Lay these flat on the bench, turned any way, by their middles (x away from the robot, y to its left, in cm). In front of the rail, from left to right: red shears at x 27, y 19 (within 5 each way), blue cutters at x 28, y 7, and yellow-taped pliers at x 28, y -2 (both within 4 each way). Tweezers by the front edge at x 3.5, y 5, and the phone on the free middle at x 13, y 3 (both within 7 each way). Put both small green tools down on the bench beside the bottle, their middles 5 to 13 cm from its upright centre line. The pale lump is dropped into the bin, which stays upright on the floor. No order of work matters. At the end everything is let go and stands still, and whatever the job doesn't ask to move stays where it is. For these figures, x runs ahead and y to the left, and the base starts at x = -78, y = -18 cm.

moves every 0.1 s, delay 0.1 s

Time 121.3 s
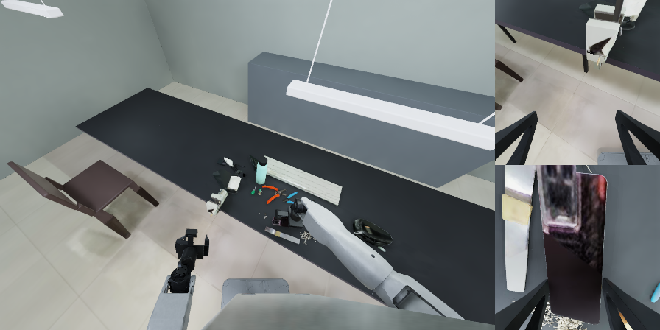C553 R557726318499600499511501599058e609644225 L438698296493562578599514498089e448634149 E500553

R499513502
R498508502e488504497
R497504502e489504496
R495504500
R495502498
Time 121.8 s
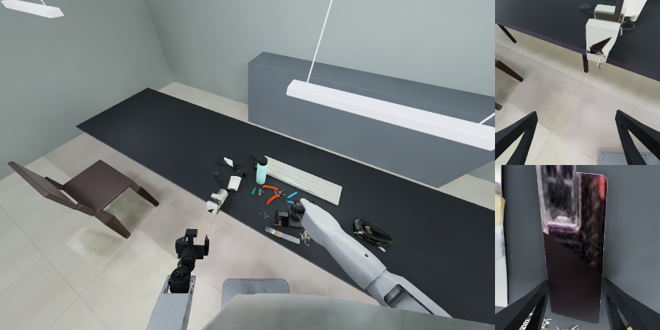C553 R560730320500600500512500599058e605646225 L438698296493562578599514498089e448634149 E500553

R496502498
R496502498500499500515
R496502498500499500515
R496502498500499500513
R496500498
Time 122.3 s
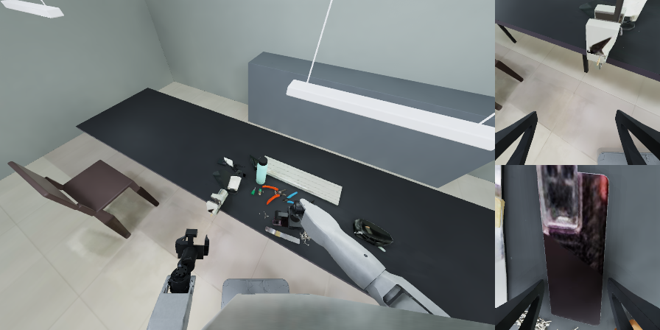C553 R559731319500600500512500599070e605646225 L438698296493562578599514498089e448634149 E500553

R497499500
hold
hold
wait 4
R500492500
R500486500
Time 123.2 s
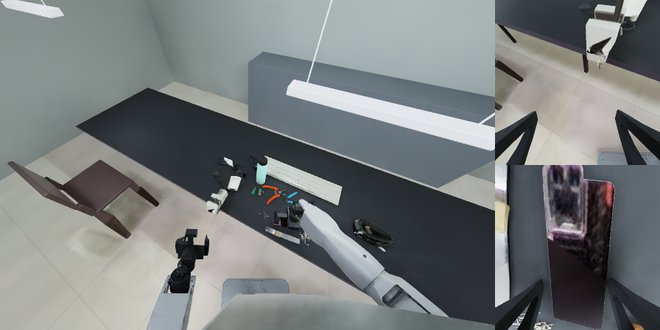C553 R558731319500600500511500599070e605646225 L438698296493562578599514498089e448634149 E500553

R500478500
R502472501
R513461499501502500500
R522451496501504500500
R544466488501508501460e529488474
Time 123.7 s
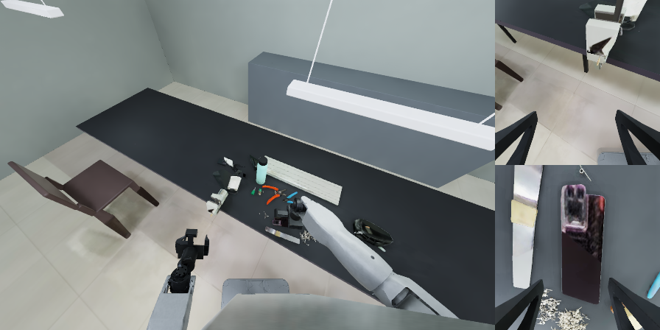C553 R559715318499600500513500599070e611643221 L438698296493562578599514498089e448634149 E500553

R563486481500511501460e528488461
R569502469499512501465
R568505463498511501485
R567503466499511502500
R567501471499512502500
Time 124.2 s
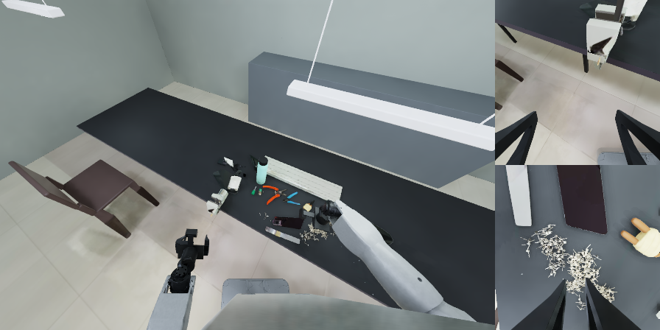C553 R590711308496600502533499594020e623637205 L438698296493562578599514498089e448634149 E500553

R566501472499512501500
R563502471499511501500e511485463
R562502470500511502500e508486465
R562502471500511502500
R561504469499511502500
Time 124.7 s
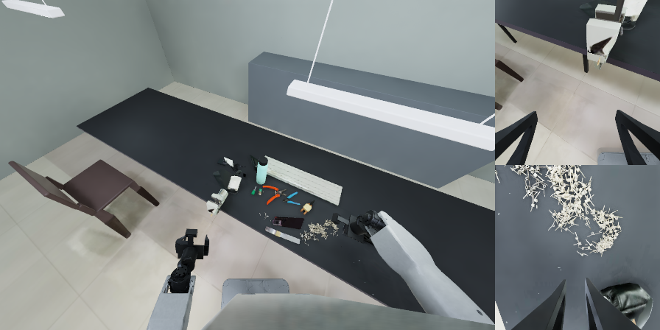C553 R623710297493600506552499586020e630630189 L438698296493562578599514498089e448634149 E500553

R562503472500512502500
R563501474500512501500
R562502474500512501500
R561501474500511502500
R562501474500512502500
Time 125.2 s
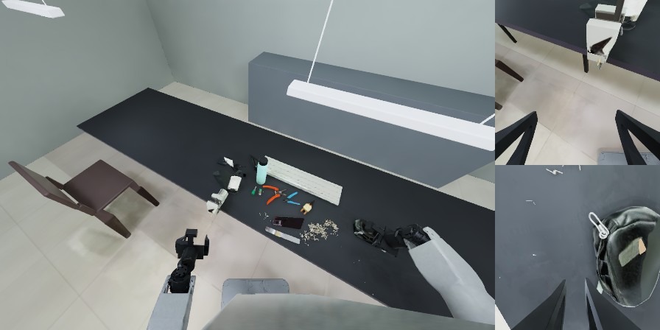C553 R656710285492599509568499573020e632626180 L438698296493562578599514498089e448634149 E500553

R560506477501512501500
R557510479501511501500e507494502
R534524488500507502500e503501510
R516535497500503501500
R502530506
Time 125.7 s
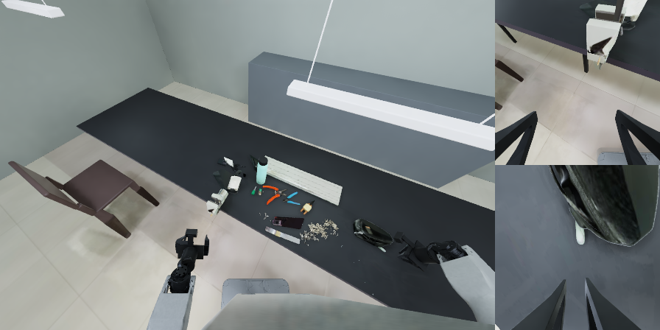C553 R679720274492599510578500562020e633625180 L439698296493562578599514498089e448634149 E500553

R498519509
R499508506
R502500504
R502498502
R502497502
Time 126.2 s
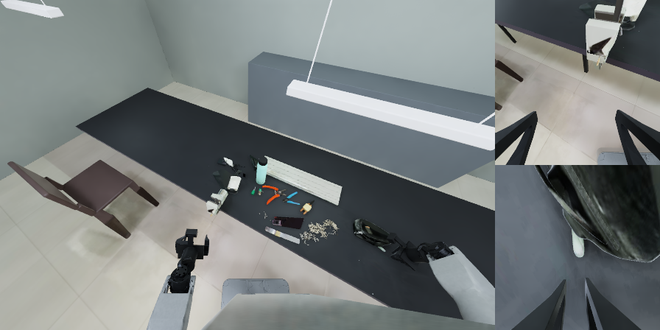C553 R677726277491599511578500562020e631628185 L438698296493562578599514498089e448634149 E500553

R501497503
R501497503
R501498502
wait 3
R497503503
R495508506
R493510509
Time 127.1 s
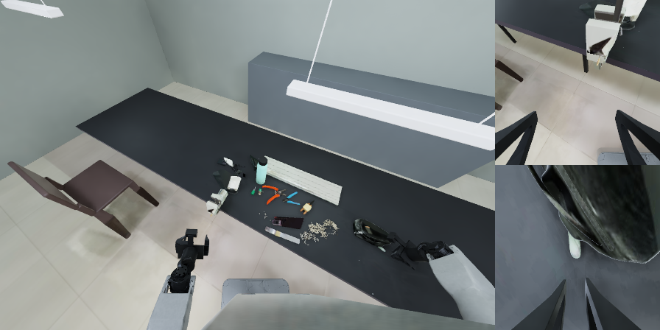C553 R678727278492599512578499562020e631628186 L438698296493562578599514498089e448634149 E500553

R490510509
R491507509
R492504508
R493501508
R493501508
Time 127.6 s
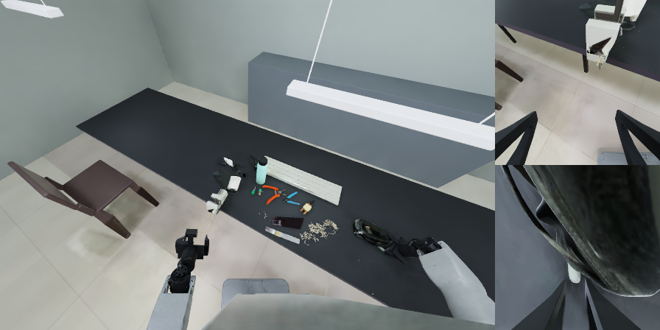C553 R674730283491599512578499562020e629631190 L438698296493562578599514498089e448634149 E500553

R495502505
R497504502
R499503498500500500495
R498502498499499500495
R498501499500499500490
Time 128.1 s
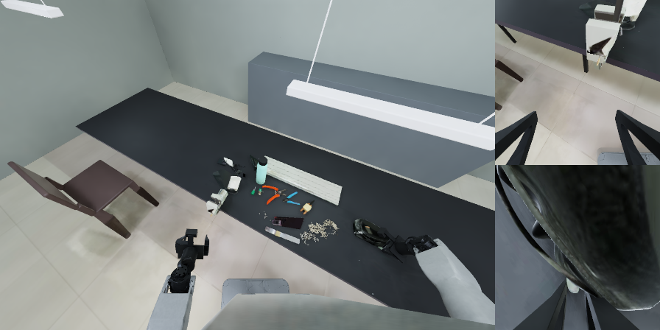C553 R673731284491599512578500562016e629631191 L438698296493562578599514498089e448634149 E500553

R499501499500500500492
R499500500500500500494
R499500499500500500494
R499501499500500500495
R499500499500500500495
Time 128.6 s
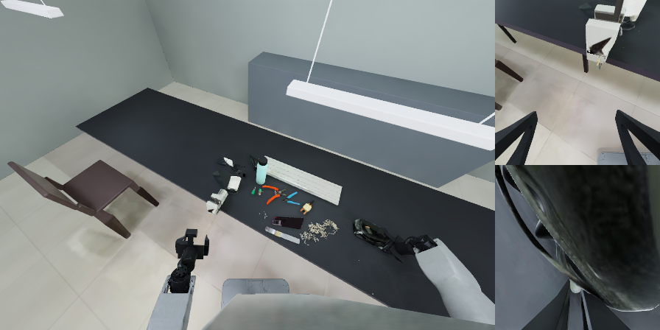C553 R673731284491599511578500562011e629631191 L438698296493562578599514498089e448634149 E500553

R498498495500500500505
R498496491
R497496487
R496497484
R497491486
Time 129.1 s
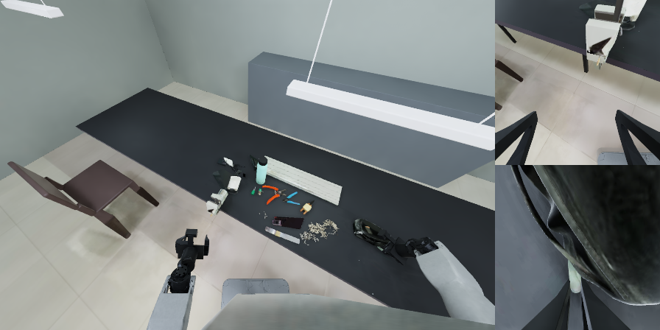C553 R672730281492599512578499563011e629630187 L438698296493562578599514498089e448634149 E500553

R497486488
R497474490
R497465491
R498476494
R501490497
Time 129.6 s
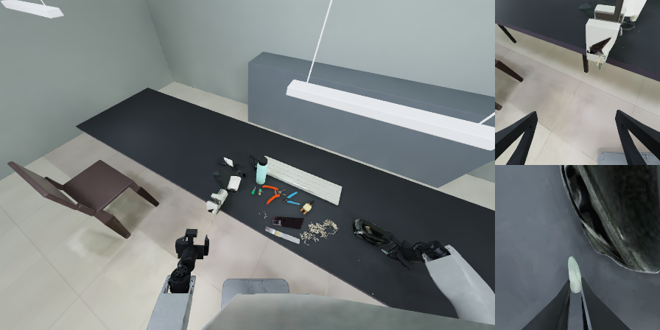C553 R670720277492599512578499563011e630628180 L438698296493562578599514498089e448634149 E500553

R500497498
R499498499
R500498500
R500498500
hold
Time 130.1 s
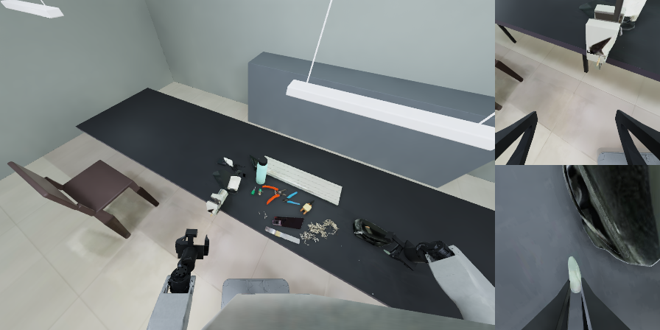C553 R670720277491599512578500563011e630626177 L438698296493562578599514498089e448634149 E500553

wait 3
R497498488
R493498476499500499500
R487500455
R482503442497500498500
R477505429496500499500
R477503423496500498500
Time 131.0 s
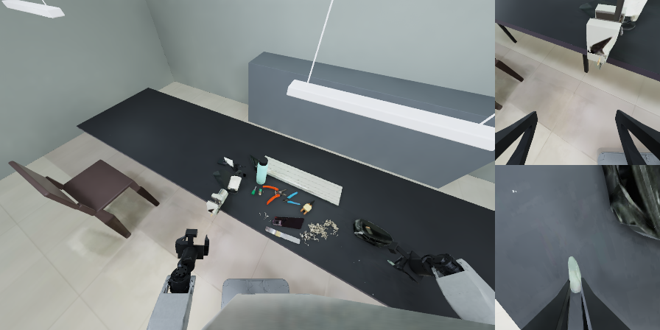C553 R665719259493599510578500563011e625621163 L438698296493562578599514498089e448634149 E500553

R479501422496500498500e468480441
R477500419496500498500e461480442
R475501418497500498500e455480444
R474502420497501499500
R475508425497501499500
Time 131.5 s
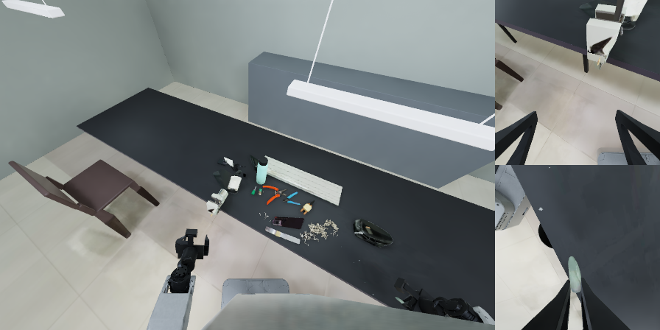C553 R655719224496600505578500563011e610614140 L438698296493562578599514498089e448634149 E500553

R479513430497500498500e445493468
R483526439497500498500e443508483
R482540446e445516493
R480560455498502500500e456525507
R483568466497502501500
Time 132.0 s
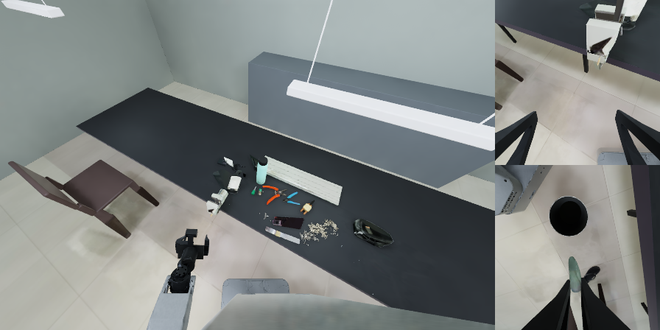C553 R648734195500600500578500562011e592615132 L438698296493562578599514498089e448634149 E500553

R490567492
R501563505e496538539
R505564509e499540546
R500569509
R499571505
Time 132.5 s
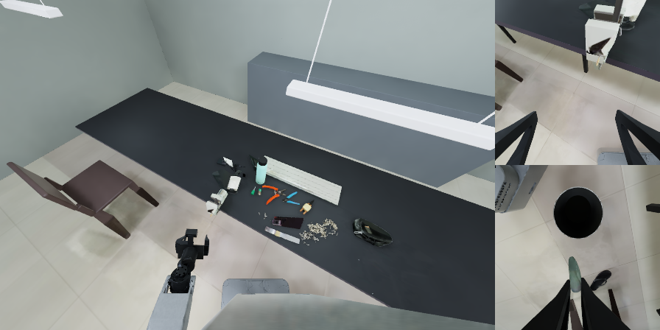C553 R646766192500600500579500562011e587631148 L438698296493562578599514498089e448634149 E500553

R498565505e512532558
R502545507e511523546
R503540508e512520547
R502537506
R501524505
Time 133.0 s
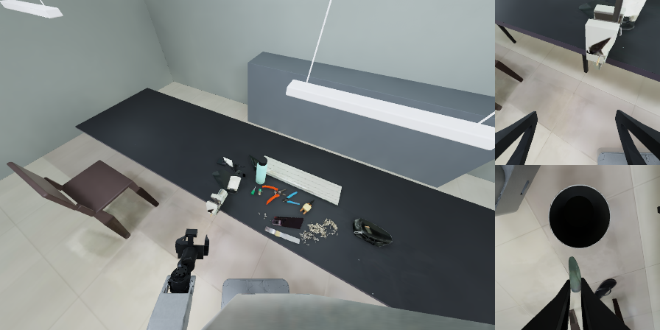C553 R645791191500600500579500562011e591642169 L438698296493562578599514498089e448634149 E500553

R501517506
R502518506
R501512499
R499503507
R500499507
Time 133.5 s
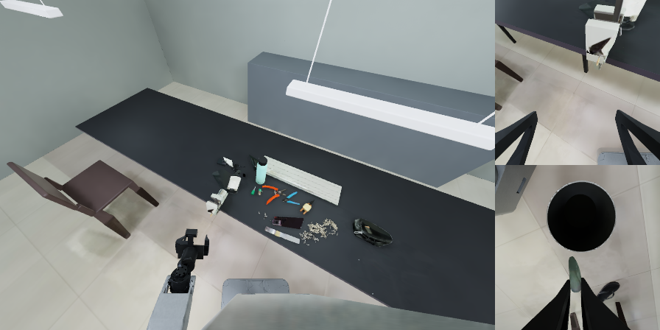C553 R645798193499600500579501561011e595647183 L438698296493562578599514498089e448634149 E500553

R500499502
hold
hold
R500499500501499500540
R500499500501500500540
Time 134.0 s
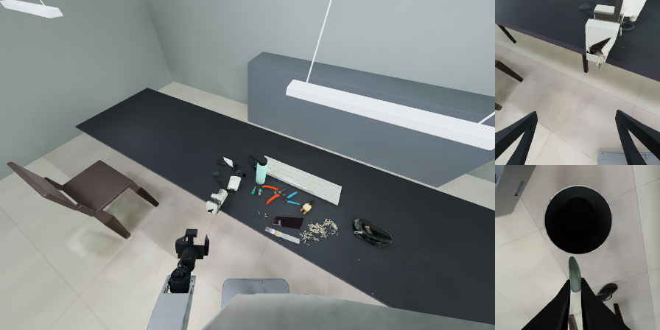C553 R646798194499600501579500562023e595647184 L438698296493562578599514498089e448634149 E500553

R500499500500500500536
R500499500500500500517
R500499499500500500506
hold
hold
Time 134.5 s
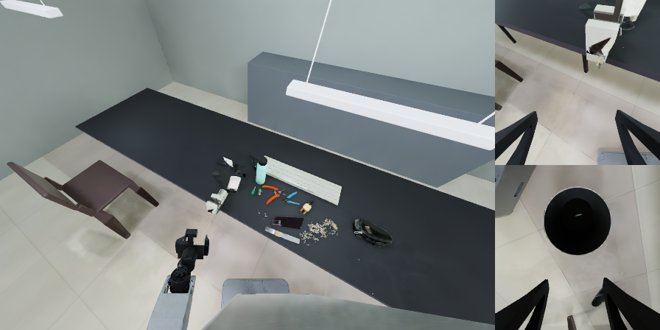C553 R645798194499600501578500562058e595647183 L438698296493562578599514498089e448634149 E500553

hold
R500492500
R500486500
R499477497
R498481494
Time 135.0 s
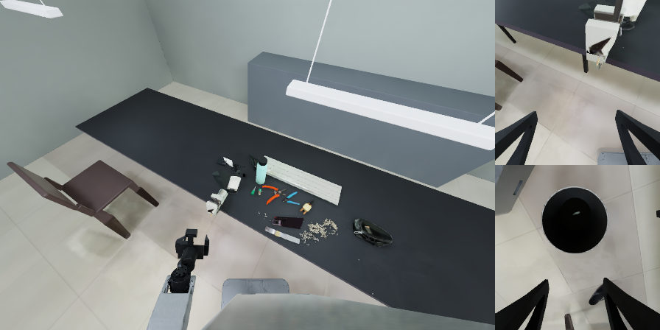C553 R648792196500600501578499563058e594645176 L438698296493562578599514498089e448634149 E500553

R494477492
R494475493
R497474500
R498486496
R497495496
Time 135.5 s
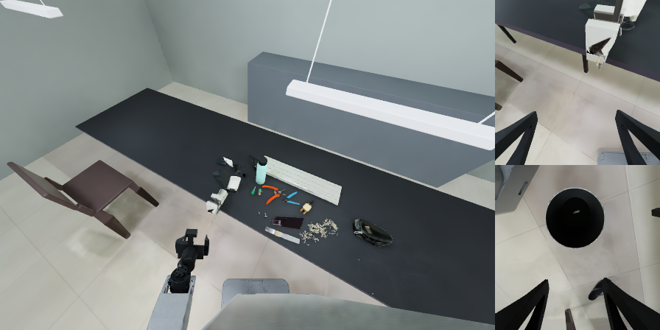C553 R648782194501600501577499564058e591640163 L438698296493562578599514498089e448634149 E500553

R496499498
R496500500
R497500500
R497499501
R498499501
hold
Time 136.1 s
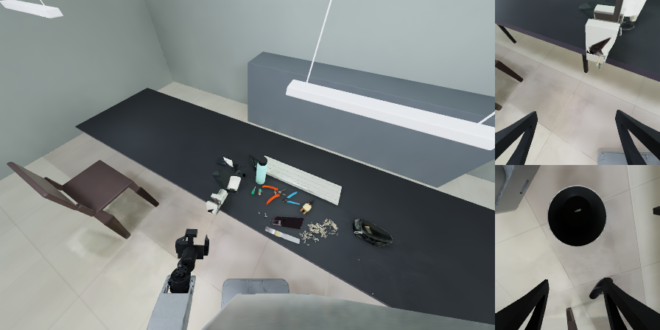C553 R647782193500600500578500563058e591639161 L438698296493562578599514498089e448634149 E500553

hold
hold
hold
hold
hold
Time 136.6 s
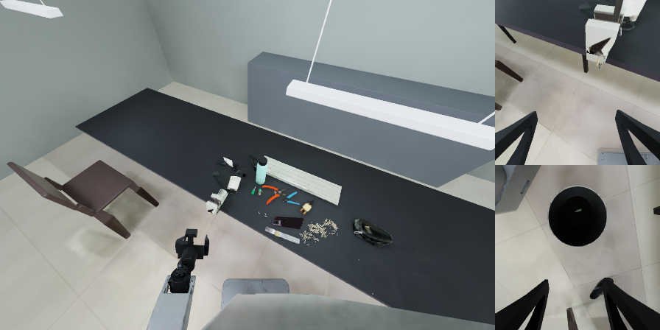C553 R646782193500600500578500563058e590639161 L438698296493562578599514498089e448634149 E500553

hold
hold
hold
hold
hold
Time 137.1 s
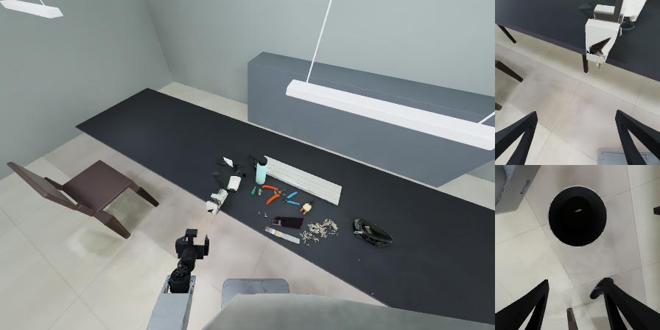C553 R646782193500600500578500563058e590639161 L438698296493562578599514498089e448634149 E500553

hold
hold
hold
hold
hold
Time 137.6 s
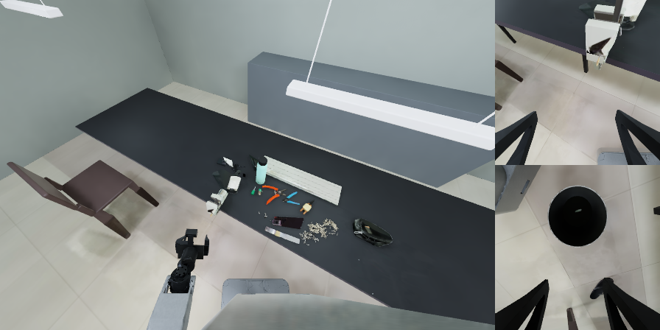C553 R646782193500600500578500563058e590639161 L438698296493562578599514498089e448634149 E500553

done
